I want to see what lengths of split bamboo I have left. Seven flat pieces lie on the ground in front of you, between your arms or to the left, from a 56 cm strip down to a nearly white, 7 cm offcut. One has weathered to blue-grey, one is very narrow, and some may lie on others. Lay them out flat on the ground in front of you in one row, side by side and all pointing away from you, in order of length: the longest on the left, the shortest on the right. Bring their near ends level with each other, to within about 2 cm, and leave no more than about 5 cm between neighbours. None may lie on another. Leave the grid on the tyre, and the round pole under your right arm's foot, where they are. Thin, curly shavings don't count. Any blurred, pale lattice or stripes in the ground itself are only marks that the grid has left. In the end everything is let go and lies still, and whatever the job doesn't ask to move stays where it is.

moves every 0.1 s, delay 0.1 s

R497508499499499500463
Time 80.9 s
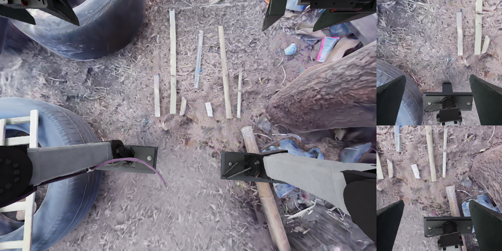C580 R542562306507588546600496493087 L431562312501587548600501495087

R493515497498499500463
R488526494496498500480
R484529491496497501500
R483531489496497501500
R482533489496498502500
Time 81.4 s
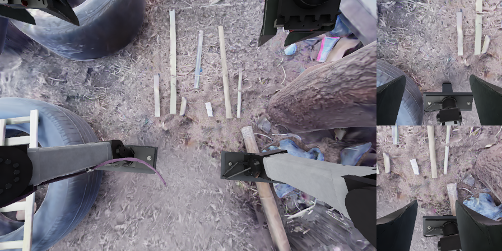C580 R538574305506592539600495497050 L431562312501587548600501495087

R483529490497498502500
R484530490496498502500
R483531490496498502500
R482533490496497502500
R482534490496497502500
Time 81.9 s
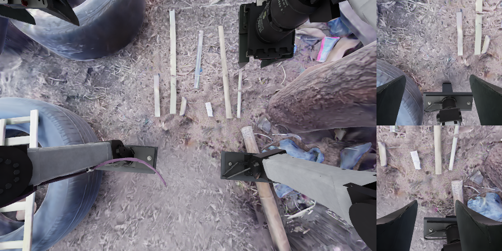C580 R533590302505595532600494502050 L431562312501587548600501495087

R483535491495497502500
R483534491495498502500
R483537491494497502500
R483540491493497502500
R484542491491497501500
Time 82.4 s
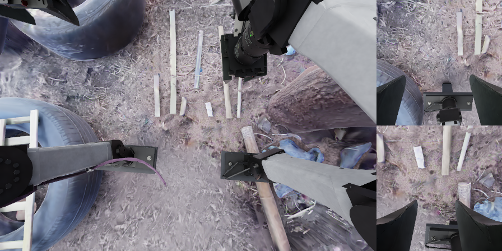C580 R528605300503596527600495507050 L431562312501587548600501495087

R484541491491497501500
R484542491492497501500
R485541491492497501500
R486541490492497501500
R486542491492497501500
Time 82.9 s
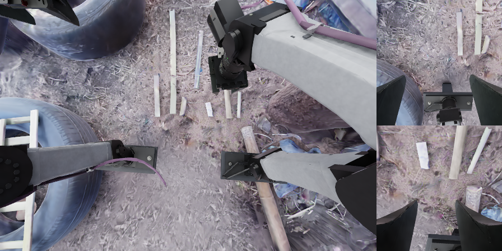C580 R523623298503598518599495512050 L431562312501587548600501495087

R486541490492497501500
R487541490491497500500
R488538491492497500500
R490533491493497500500
R493521492495498501500
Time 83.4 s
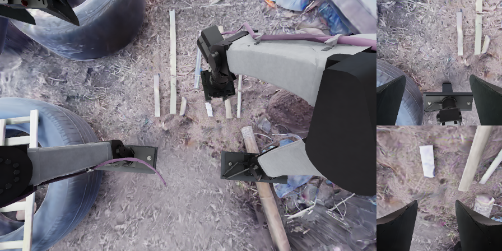C580 R520639296503600509599495516050 L431562312501587548600501495087

R493517493496498501500
R493516495496498501500
R493518494496497500500
R494516494496497500500
R494513495497498501500
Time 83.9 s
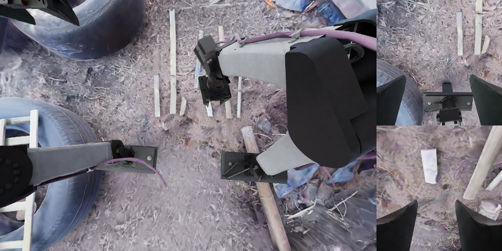C580 R518645295504600505598496518050 L431562312501587548600501495087

R495511495497498501500
R495511495497498501500
R495511494497498500500
R495511494497497500500
R495508495498497501500
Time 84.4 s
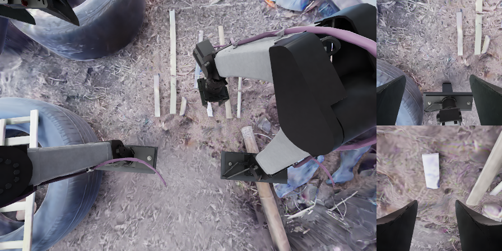C580 R518649295504600503598496518050 L431562312501587548600501495087

R496505496
R497503496
R497503495
R497503496
R497502496
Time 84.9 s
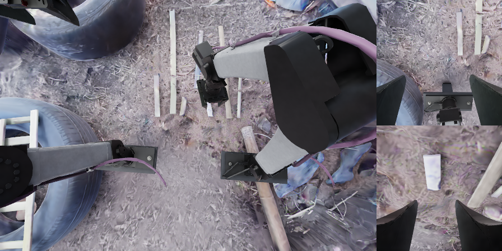C580 R517650294503600503598497519050 L431562312501587548600501495087

R498502497
hold
hold
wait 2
R499509499499501499500
R498518499
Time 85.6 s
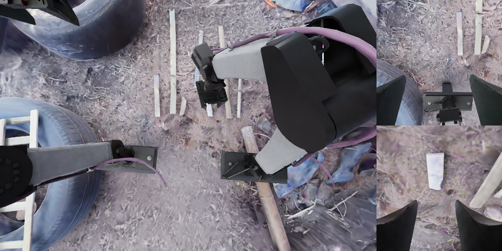C580 R517651294502600502598497521050 L431562312501587548600501495087

R499516498
R501514497
R500513500
R500514499
R501509498
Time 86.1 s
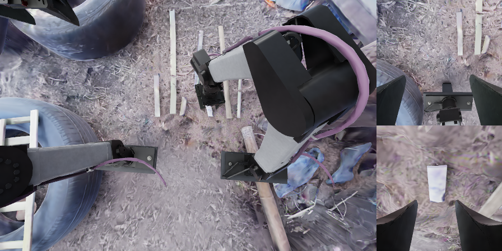C580 R516658294503600501598497521050 L431562312501587548600501495087

R500507499
R499507501
R500509500
R501508499
R501507499
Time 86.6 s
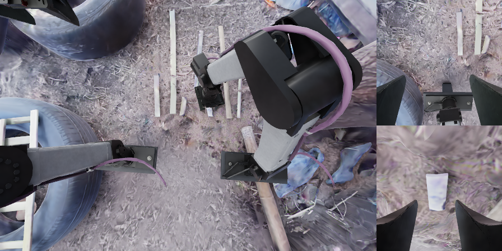C580 R516662293503600501598497522050 L431562312501587548600501495087

R500507500
R500505500
R500503499
R501502499
R501502500
R500502499
R501502499
R501502499
R501502499
R500503500500502500494
R500504500500502500494
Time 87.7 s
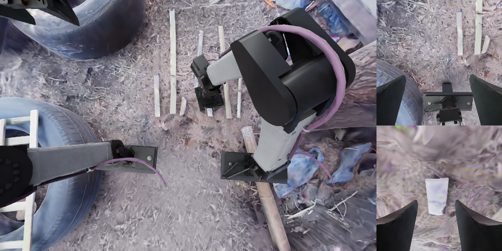C580 R516663293502600501598498522048 L431562312501587548600501495087

R501504500500502499460
R502504500500502499460
R506504501500502497472
R507504501500502496476
R507504501500502496476
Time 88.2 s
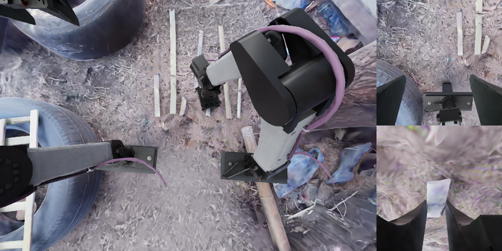C580 R514663293499600500598501522024 L431562312501587548600501495087

R507504501500502496476
R505496505500502496490
R502489508500502496490
R501476511501502497490
R498465515504502499490
R497458516506502500490
R494454521508502501490
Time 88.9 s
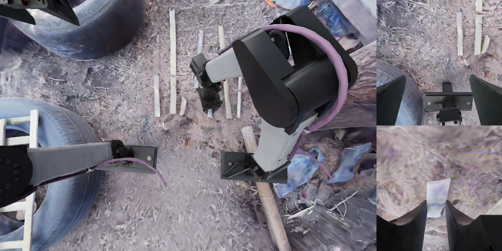C580 R516657290504600494598498522024 L431562312501587548600501495087

R494465521509502502490
R496478518508502501490
R498486514506502500490
R499488513505502500490
R499488513505502500490
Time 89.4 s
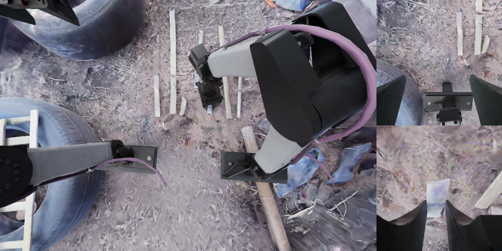C580 R515651292502600497598499522024 L431562312501587548600501495087

R499488513505502500490
R498489512505502500490
R499492509504502500490
R500496505
hold
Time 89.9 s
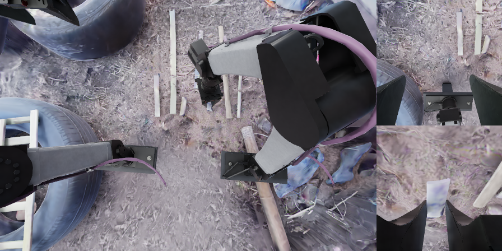C580 R514649295502600501598498520024 L431562312501587548600501495087

hold
hold
hold
R503496497500503500490
R505492493500506500490
R508492489500510501490
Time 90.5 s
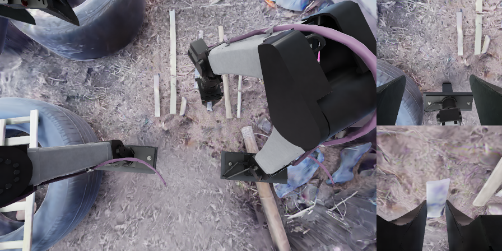C580 R514647296502600502598498518024 L431562312501587548600501495087

R513495483499514500490
R518503475497518499490
R519508473497521499490
R519513473497521499490
R517516477498521500490
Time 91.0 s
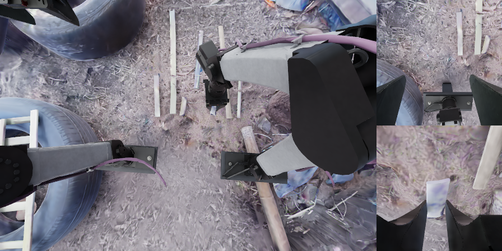C580 R520646289502600501600498497024 L431562312501587548600501495087

R515520478498519500490
R514523479498517500490
R511524481497513499490
R509523483497510499490
R508522485497508499490
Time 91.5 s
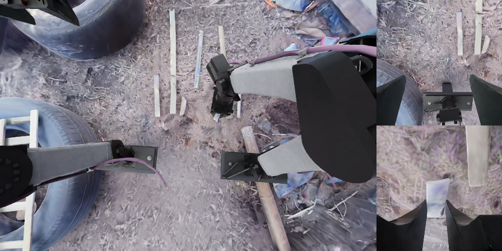C580 R523652285501600504598500478024 L431562312501587548600501495087

R509519484495506498490
R509519483494504498490
R508519485495503498490
R508519485495502498490
R509519484494502498490
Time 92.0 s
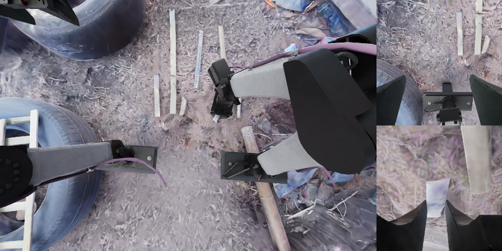C580 R524656285501600504596500473024 L431562312501587548600501495087

R508519485495502498490
R508519484495501498490
R507516484494501498490
R507513484494501498490
R507511486495500498490
